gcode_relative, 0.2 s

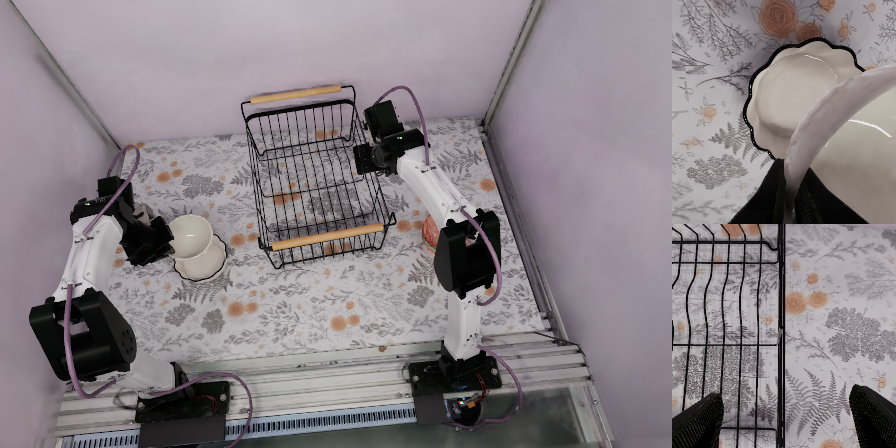R 498 -178 188, 55 7 -83, 12 -99 0, 70. L 318 329 138, 17 -17 -97, 45 -86 23, 6. Camera -128 -38 1000, 48 -3 -87, -9 -100 -2

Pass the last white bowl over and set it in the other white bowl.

T1 G91 G1 X0.8 Y-1.0 Z1.3 A-0.3 B-0.3 C-0.1 S70.3
T2 G91 G1 X-1.1 Y-0.1 Z-17.8 A0.0 B0.0 C0.0 S0.0
